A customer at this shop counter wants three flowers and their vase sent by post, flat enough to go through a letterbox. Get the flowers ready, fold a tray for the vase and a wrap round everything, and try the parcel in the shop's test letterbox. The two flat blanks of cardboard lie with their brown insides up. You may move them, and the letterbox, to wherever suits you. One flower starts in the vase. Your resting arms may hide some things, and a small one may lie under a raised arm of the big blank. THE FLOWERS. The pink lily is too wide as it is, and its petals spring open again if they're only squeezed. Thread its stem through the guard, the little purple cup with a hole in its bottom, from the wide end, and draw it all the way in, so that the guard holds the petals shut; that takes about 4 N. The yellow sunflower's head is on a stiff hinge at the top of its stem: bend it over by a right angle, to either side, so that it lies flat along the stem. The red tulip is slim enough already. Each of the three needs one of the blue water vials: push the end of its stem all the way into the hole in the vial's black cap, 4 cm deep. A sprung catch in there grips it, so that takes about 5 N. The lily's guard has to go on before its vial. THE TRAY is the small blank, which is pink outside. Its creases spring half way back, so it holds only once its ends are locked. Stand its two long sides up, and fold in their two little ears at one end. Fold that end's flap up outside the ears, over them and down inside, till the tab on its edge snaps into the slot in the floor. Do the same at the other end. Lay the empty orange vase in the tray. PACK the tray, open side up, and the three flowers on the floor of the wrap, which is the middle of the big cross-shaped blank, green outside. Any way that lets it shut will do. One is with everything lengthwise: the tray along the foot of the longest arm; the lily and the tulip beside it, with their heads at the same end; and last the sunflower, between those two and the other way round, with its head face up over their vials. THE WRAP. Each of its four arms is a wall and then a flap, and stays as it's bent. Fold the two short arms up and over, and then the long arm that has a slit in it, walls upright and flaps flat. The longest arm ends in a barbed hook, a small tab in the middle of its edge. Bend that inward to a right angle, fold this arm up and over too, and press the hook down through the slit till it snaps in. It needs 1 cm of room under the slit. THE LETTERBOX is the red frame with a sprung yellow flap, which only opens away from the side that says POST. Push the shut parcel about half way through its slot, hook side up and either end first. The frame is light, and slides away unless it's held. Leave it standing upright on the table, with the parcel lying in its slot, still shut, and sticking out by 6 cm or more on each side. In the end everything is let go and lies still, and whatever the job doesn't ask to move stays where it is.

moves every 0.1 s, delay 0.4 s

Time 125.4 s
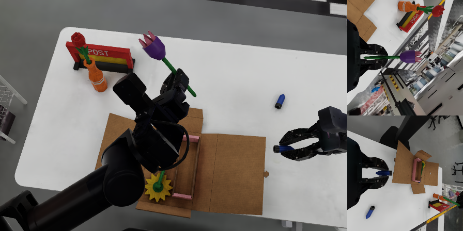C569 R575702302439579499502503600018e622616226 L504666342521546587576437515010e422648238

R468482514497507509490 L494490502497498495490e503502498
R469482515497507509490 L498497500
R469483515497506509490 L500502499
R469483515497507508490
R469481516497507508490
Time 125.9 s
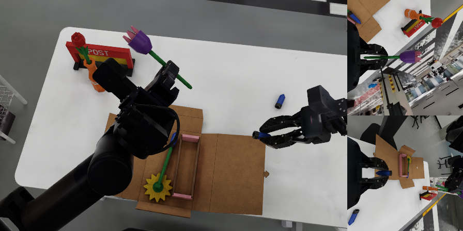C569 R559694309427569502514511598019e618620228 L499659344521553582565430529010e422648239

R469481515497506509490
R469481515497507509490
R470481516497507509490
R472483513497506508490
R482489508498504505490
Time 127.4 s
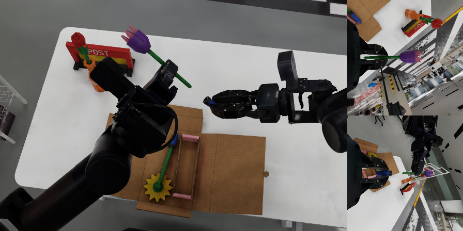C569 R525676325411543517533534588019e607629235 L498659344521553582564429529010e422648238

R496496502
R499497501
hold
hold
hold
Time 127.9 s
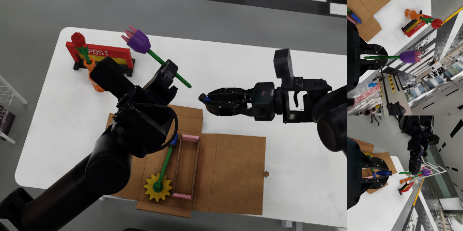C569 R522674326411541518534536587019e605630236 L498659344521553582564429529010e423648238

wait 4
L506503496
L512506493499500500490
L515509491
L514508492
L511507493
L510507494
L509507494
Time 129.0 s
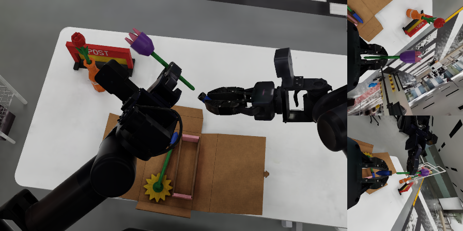C569 R522674326410540519534536587019e605630235 L501660342521553582564429529010e424649238

L511507493
L512508492
L511507492
L509506493
L509506494
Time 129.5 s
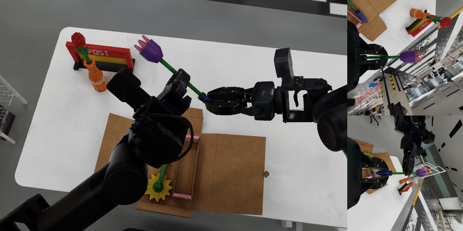C569 R522674326410540519534536587019e605630235 L506664339521554582564430530010e428650236

L509506494
L510506494e501499503
R498499500 L510505493e499499505
R498498500 L511506492498503500490
R497497500 L513507491498503500490
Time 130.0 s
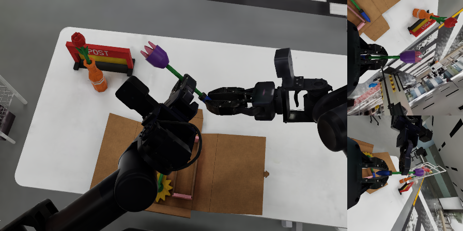C569 R523674326411541519535536587019e605630235 L509666337520553582564429530010e431652235

R497497501 L513507491
R496496501 L512506491
R496496501 L511505491499503499490
R496495501 L511504492499503499490
R495495501 L511505491498503500490
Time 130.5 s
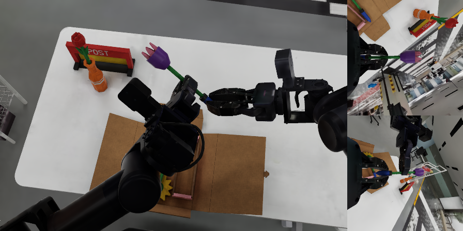C569 R523675326411541519535536586019e605630235 L510667337519553583564429531010e431651236

R495495501 L511504491498503500490
R495495501 L511504492498503500490
R496495502 L511504492499503499490
R496495502 L511504492
R495495501 L511504492
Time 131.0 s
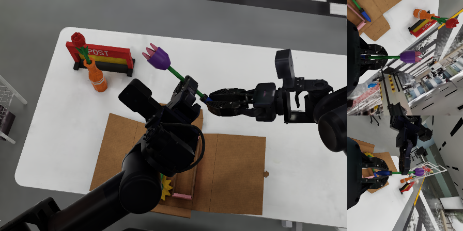C569 R524675326411542518535537586019e605630235 L510667337519553583564429530010e431651236

R495495502 L511504492
R495495502 L511504492
R495495501 L511504492
R495494501 L510504492
R495494502 L509502493498504501491
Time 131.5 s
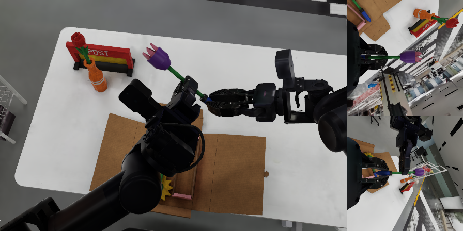C569 R524675326411542518535537586019e605630235 L510667337519553583564429530010e431651236

R495495501 L508501495498505502491
R496495502 L507499497498506503491
R499498502 L500495503500504503490
L501497502
L503501499
L504502497
L505503496
L505503496499500498490
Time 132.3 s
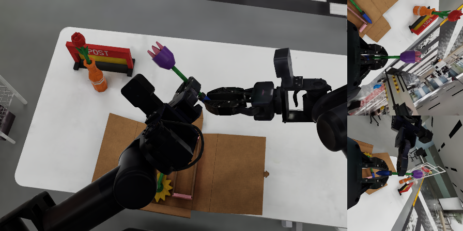C569 R522674326410540518534536587019e605630236 L512667336523555580568432527010e429650238

L504504497498500497490
L503504497498499497490e499499502
L502503497498499497490
L503502497498500497490
L503502497498500496490
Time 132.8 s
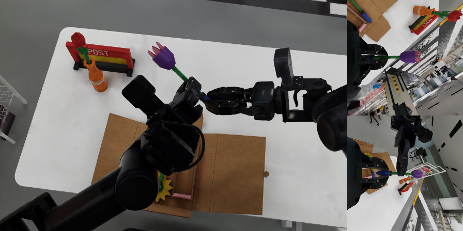C569 R522674326410540518534536587019e605630236 L512667336523555580567431528010e430650238

L502502497498499496490
L502502497498499497490
L504501497500500499490
L505500497501501501490
L505500497501501503490
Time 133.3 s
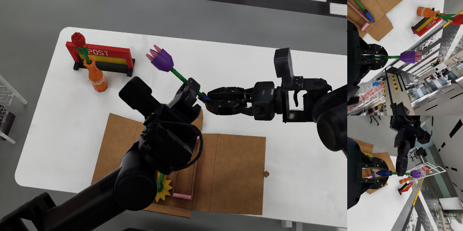C569 R522674326410540518534536587019e605630236 L512668336524556580563429531010e429650238

L505500496501501503490
L505501497
L505502497
L505502497
L505501497
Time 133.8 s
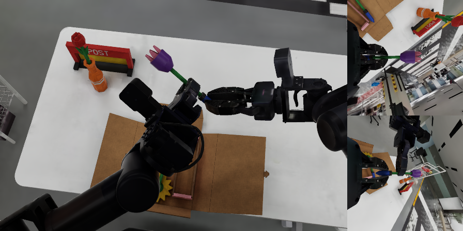C569 R522674326410540518534536587019e605630236 L512668335523555580564429531010e430651237

L505501497
L504501497
L504501497
L504501497
L504501497
L504501497
L504501497
L504501497
L504501497
L504501497
L504501497
R499499499500500500518 L504501497
R499499499500500500518 L504501497
R499499500500500500515 L503501497
R501502500500500500506 L497498503
R501502500 L496498503
R502501500 L497499502
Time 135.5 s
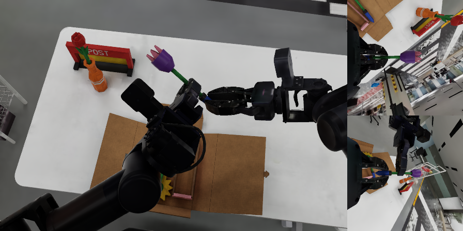C569 R522673326410540519534536587029e605630236 L514669334524556580565430530010e430651238

R501501499 L498500501
hold
R514495497
R528488494
R535485494
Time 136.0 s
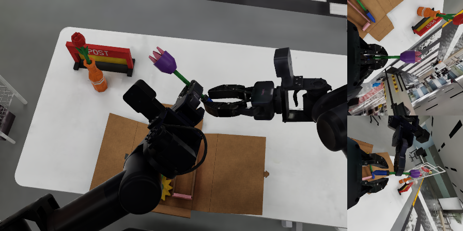C569 R522673326410540519534536587035e605630235 L514668334523555580564430530010e430651237

R527498499504495494500 L497499496496505504490
R520510504508491489500 L493499491491510508491
R517514507509489488500 L489496491491511509490
R518515507508489487500 L489499489492511509490
R518515508508489487500 L487506485491511509490
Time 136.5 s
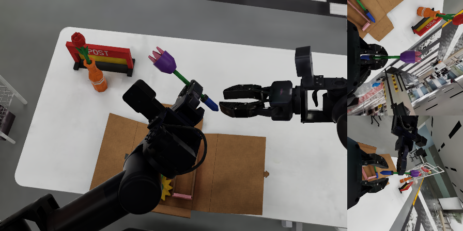C569 R533670324411542518533534588035e610627233 L513669333524557579566431530010e429650238

R517514507509489488500 L486510483491511509491
R517515507509489487500 L484515482491511509490
R518515507509489487500 L484518481491512509490
R516514507509489488500 L483521481491511509490
R517515507508490488500 L483522482491510509490
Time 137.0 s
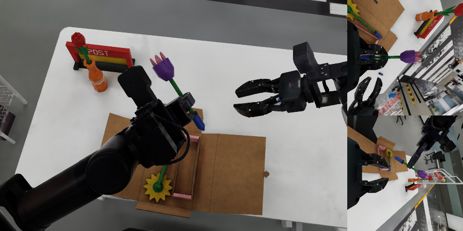C569 R542678327420559509520513597035e610623239 L508672326527575561581448527010e419644245

R510509504505493493500 L488515488494507506491
R510508504504494493500 L489517488495507506490
R514512505506492490500 L487523483492509508490
R510509505505493492500 L489520486493507506490e492489509
R511509504505493492500 L489519489494507506490e493489510
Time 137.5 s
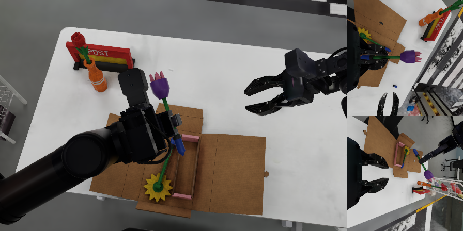C569 R551685331433574506503495600035e608620245 L500683315525587542592465517010e410638248

R514511505507491490500 L487525484493509508490
R511509505506493492500 L488521487494507506490
R511509505506493492500 L489522487493507506490
R514512505507491490500 L488526485492509508490
R511509504505493493500 L490521488493507506490e502493512
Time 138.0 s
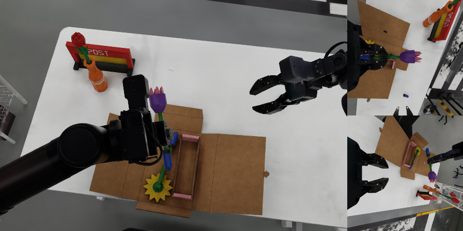C569 R558690333444583505488486598035e607618248 L494693308520594528597477507010e406634252

R511509505505493492500 L492521489493507506490e504493514
R515513507507491489500 L488527489492510509490
R509509504505493493500 L492520490494507506490
R511509504505493492500 L493519492493507506490
R516512506508490488500 L493525490491510508490
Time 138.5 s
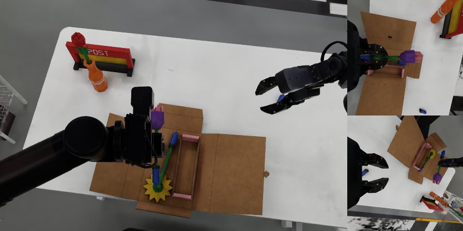C569 R564696336456590508472478593035e606617250 L489705300512598513599488496010e407632255

R518514507509489487505 L495531494494506506490
R517514506508489489505 L498529499498502502490e510500508
R512509503504493493500 L498519499e504497506
R511508503504494493500 L498511500
R510508505506493492500 L500508500
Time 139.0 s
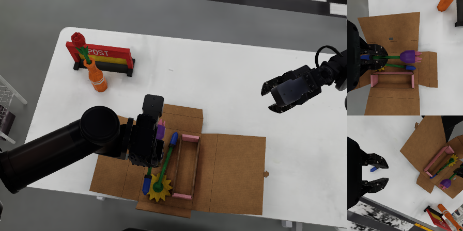C569 R572702339472595515453473584035e605615252 L485717295501600499598499482010e413632261

R510509503505493492500 L501507499
R506505501503496495500 L501504499
R504503501502497497500 L501502499500500500514
R505504502503496496500 L500501499500500500509
R506505502502496496500 L501501498500500500507
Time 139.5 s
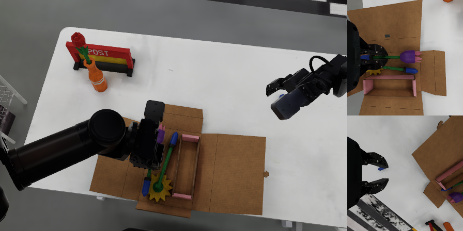C569 R579707342484596522438473574039e605614252 L484725295500600498598500481010e416632263

R506504502502496496500
R506504502503497496500 Le500496505
R505505501503497496500 Le500495505
R503504500502497497500 L499499501
R501503499
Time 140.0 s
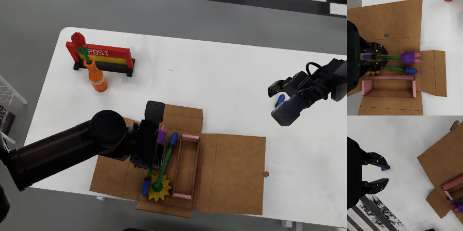C569 R582709343490596526432474568039e606614252 L484726296500600498598500482017e416632263

hold
hold
hold
hold
hold
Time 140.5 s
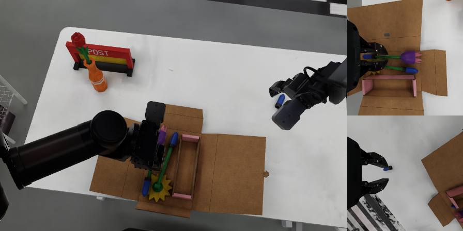C569 R583710344493595530428475565039e606614252 L484726295500600498598500481018e416632264

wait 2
R505503502502497497500 L500485501
R510507504504494493500 L500470501
R512509504505494492500 L501463504
R507506503504496495500 L502475503
R509508503505494493500 L494486512508499499500
